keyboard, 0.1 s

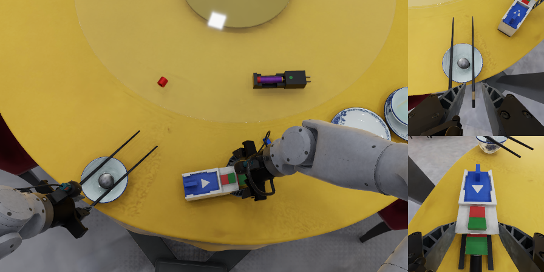R 68 908 185, -58 81 -9, -17 0 99, 62. L -270 842 115, 26 93 26, 70 0 -71, 29. Camera 940, 0 95 31, 100 0 0

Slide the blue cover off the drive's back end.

R> x12 L> d9 f1 w9 e3
